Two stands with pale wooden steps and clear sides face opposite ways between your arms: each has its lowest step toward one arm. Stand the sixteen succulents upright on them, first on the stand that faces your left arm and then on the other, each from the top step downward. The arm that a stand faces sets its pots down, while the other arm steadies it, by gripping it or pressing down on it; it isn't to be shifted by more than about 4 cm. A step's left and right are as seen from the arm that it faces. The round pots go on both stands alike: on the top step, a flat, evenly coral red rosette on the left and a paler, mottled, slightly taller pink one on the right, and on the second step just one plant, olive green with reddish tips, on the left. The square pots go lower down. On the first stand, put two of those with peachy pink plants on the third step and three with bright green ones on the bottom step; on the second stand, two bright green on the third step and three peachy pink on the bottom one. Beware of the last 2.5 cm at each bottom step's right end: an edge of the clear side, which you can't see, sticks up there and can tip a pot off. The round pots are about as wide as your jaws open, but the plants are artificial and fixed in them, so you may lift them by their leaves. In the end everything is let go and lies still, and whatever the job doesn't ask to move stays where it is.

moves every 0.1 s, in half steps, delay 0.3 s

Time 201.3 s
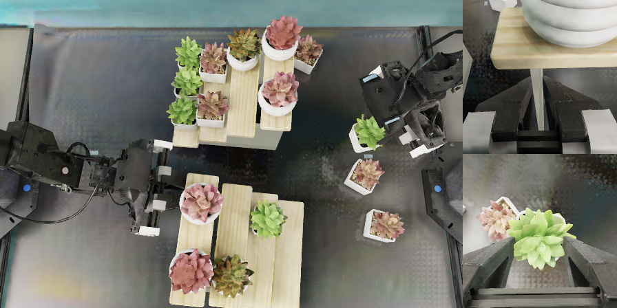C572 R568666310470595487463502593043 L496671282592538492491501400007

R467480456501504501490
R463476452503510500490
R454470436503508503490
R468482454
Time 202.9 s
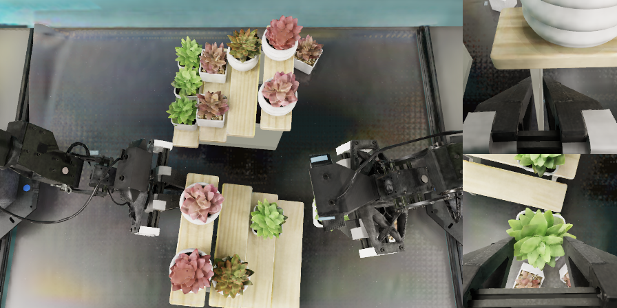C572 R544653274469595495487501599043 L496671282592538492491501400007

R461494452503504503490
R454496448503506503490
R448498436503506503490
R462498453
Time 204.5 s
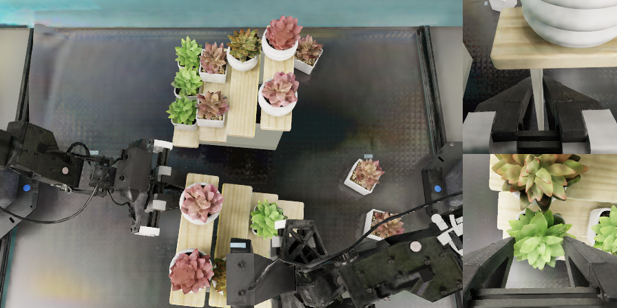C572 R522662250469595500498499600043 L496671282592538492491501400007

R489506502
R493504504
R494502505
R494498505
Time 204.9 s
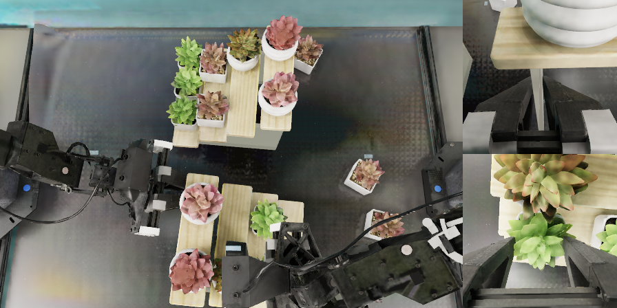C572 R521664249469595500498500600043 L496671282592538492491501400007

R496498507
R496496507
R496496507
R497498506
R498498504
hold
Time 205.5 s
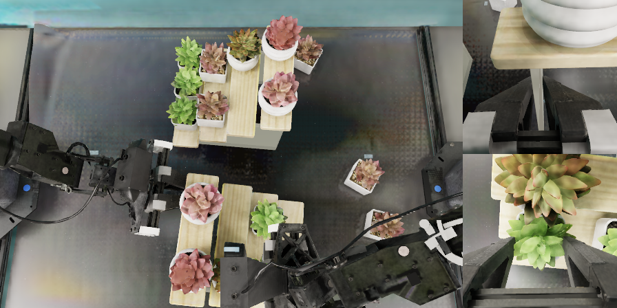C572 R520664249468595500497499600043 L496671282592538492491501400007

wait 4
R500504500
R499508499
R499506499500502500514
R501506499500502500509
R501506499499500499507
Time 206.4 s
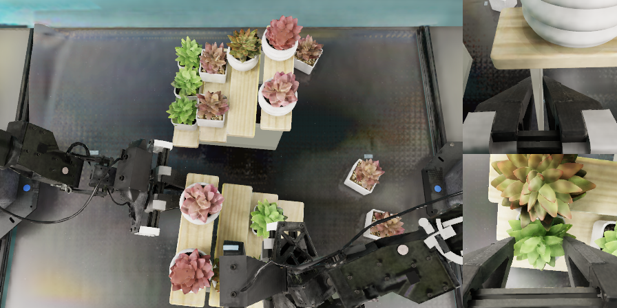C572 R520664250467594500497499600043 L496671282592538492491501400007

R503506497
R503506500
R503506500
R506472500
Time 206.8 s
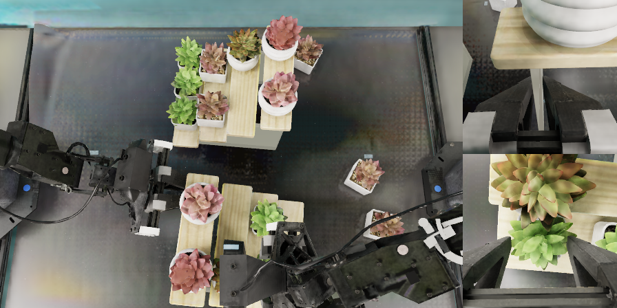C572 R519664249466594499498500600051 L496671282592538492491501400007

R513438499
R531442507
R548456510
R566486518500498503510
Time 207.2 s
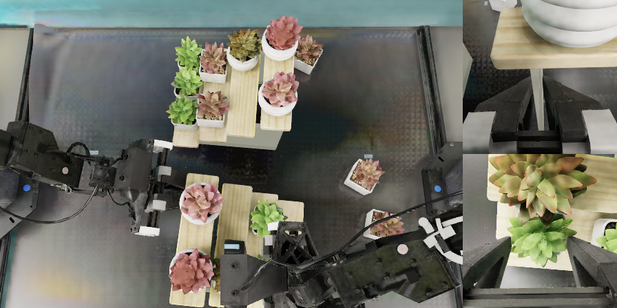C572 R521662250469595501498499600051 L496671282592538492491501400007

R577506521500498500510
R579514520500498500506
R579514522
R579518522500496500500
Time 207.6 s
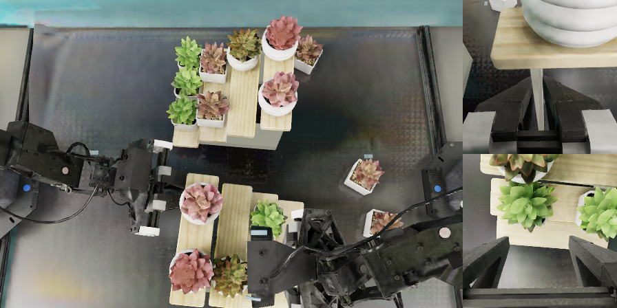C572 R531658254468595500498499600060 L496671282592538492491501400007

R577518521
R579522522
R579520522500496500500
R578524525
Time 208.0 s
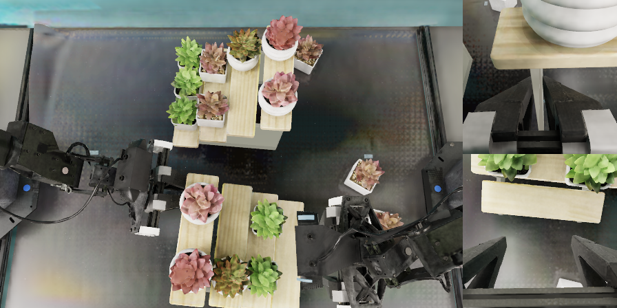C572 R544660259467594500497499600060 L496671282592538492491501400007

R578524525
R578526525
R577526524500496497500
R577524524
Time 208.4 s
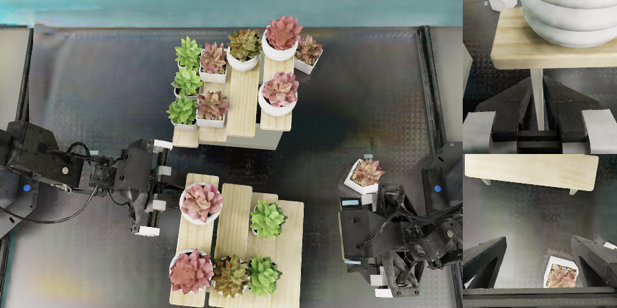C572 R558663264466594499496500600060 L496671282592538492491501400007

R577528527
R574528524502496496500
R553522516504496496500
R543522514504498496500
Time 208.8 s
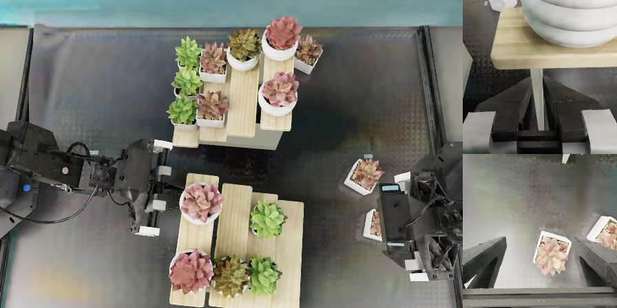C572 R571666269465594497495501600060 L496671282592538492491501400007

R538522514503498494500
R536522513
R531520509
R527518508
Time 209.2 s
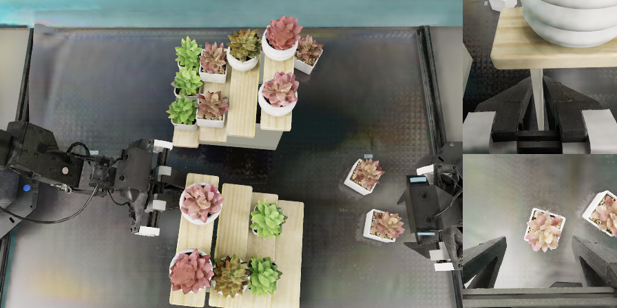C572 R579668272465594497494501600060 L496671282592538492491501400007

R522516506
R515514505
R507518502504500496500
R500520500504500496500
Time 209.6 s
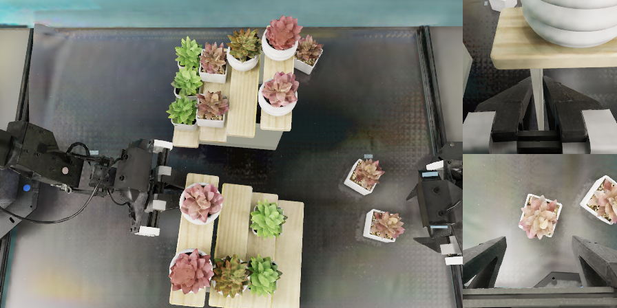C572 R584670274465594497494501600060 L496671282592538492491501400007

R499526499504498496500
R499524499503498494500
R503520500504500493500
R501516501504500493500
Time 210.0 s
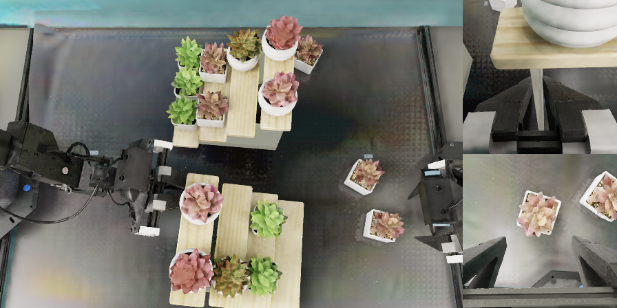C572 R584671274464593496493501600060 L496671282592538492491501400007

R501514501506500495500
R504512502506500495500
R504510502503500494500
R506512500504500493500
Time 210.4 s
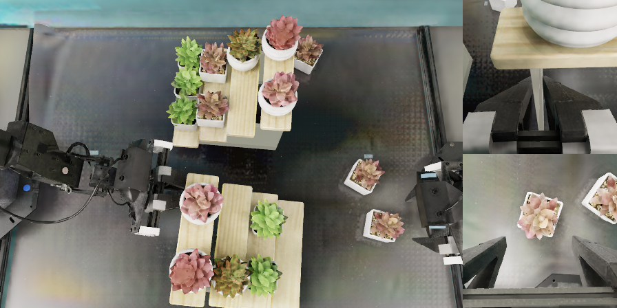C572 R583672274464593496493501600060 L496671282592538492491501400007

R503510500
R501506501
hold
hold
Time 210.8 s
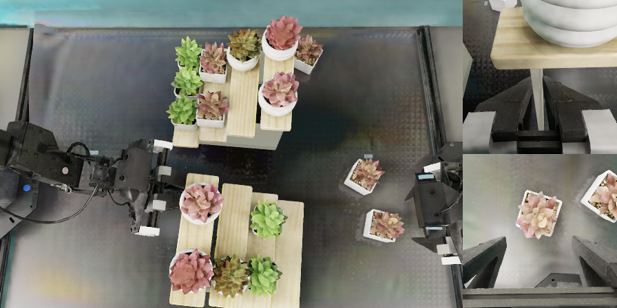C572 R584673274467594498494500600060 L496671282592538492491501400007

hold
R490528498
R482558498
R480558499
R482548501
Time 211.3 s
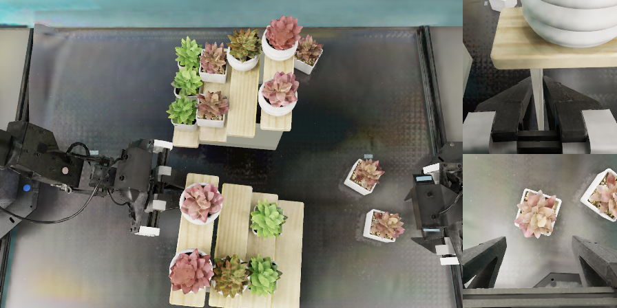C572 R584674274467594499493499600060 L496671282592538492491501400007

R483544499
R486534500
R489524502
R494512503499502501460
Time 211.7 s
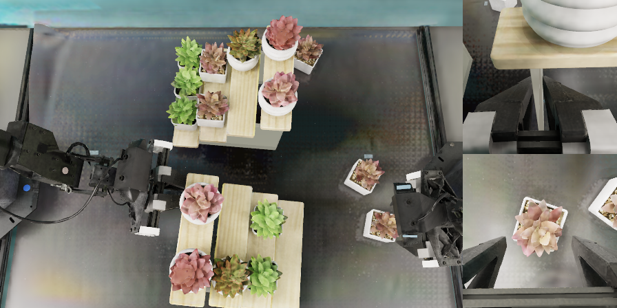C572 R581685273468595499492499600060 L496671282592538492491501400007

R497504503499502501460
R499500501499502501460
R500500503499502501460
R500502503499502501460
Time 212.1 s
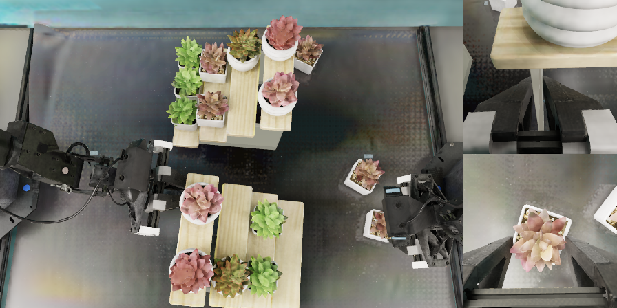C572 R579688273467595498492499600041 L496671282592538492491501400007

R500500503499502501460
R500486503
R501472504
R499436501
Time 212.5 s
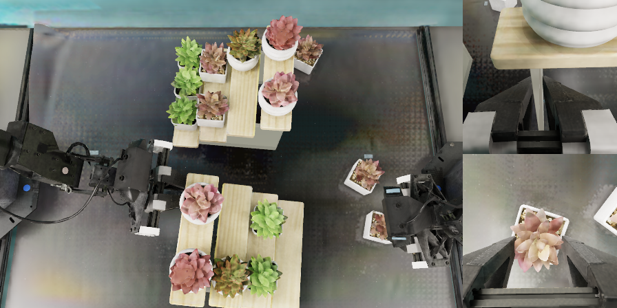C572 R579688273467594498492499600041 L496671282592538492491501400007

R490404495
R489424494
R490456495
R490478495
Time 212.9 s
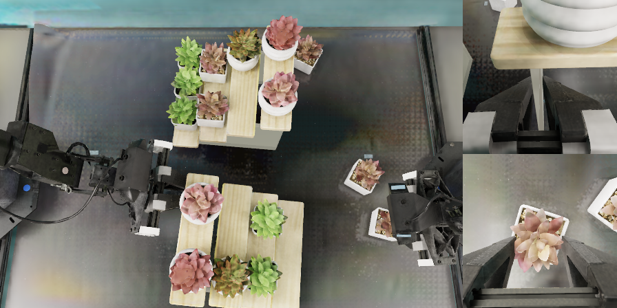C572 R581681274469595500493498600041 L496671282592538492491501400007

R489484497
R487484495
R487484495
R492490497
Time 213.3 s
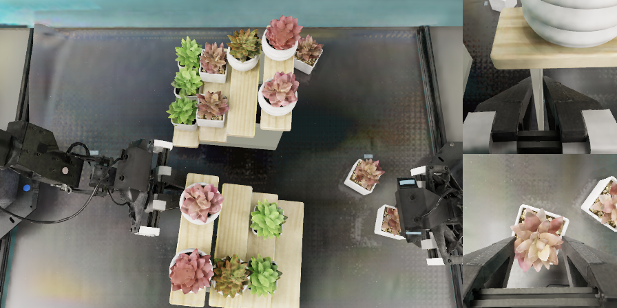C572 R581677274469595500493498600041 L496671282592538492491501400007

R494494497
R497496497
hold
hold
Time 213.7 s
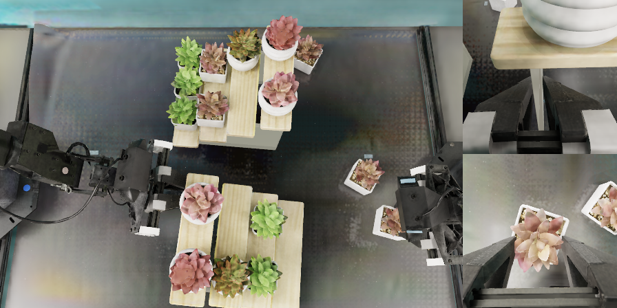C572 R580675274468595498493499600041 L496671282592538492491501400007

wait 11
R473490501500498500490
R445478500500494500490
R440478504
R436482502499496499490
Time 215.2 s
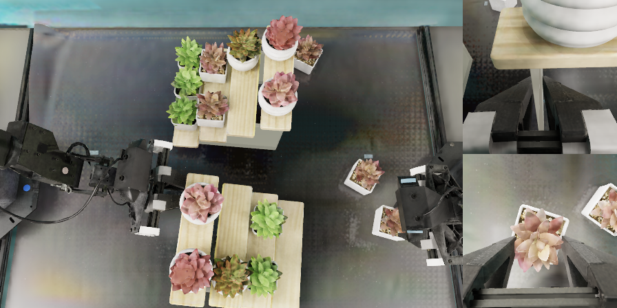C572 R578674273467594498492499600041 L496671282592538492491501400007

R428482496499494499490
R419482496500494500490
R417484496499492501490
R417488493499490501490
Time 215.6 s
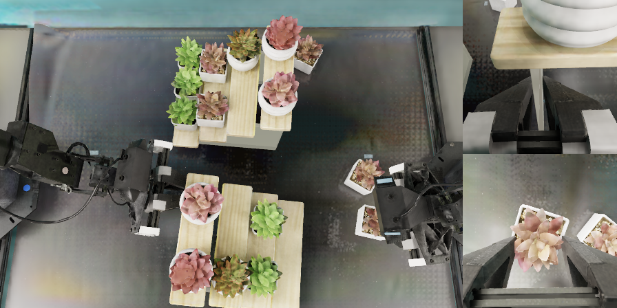C572 R567671273468595497488499599041 L496671282592538492491501400007

R417490493499492501490
R420498493
R427504495499498501490
R438506498499498501490
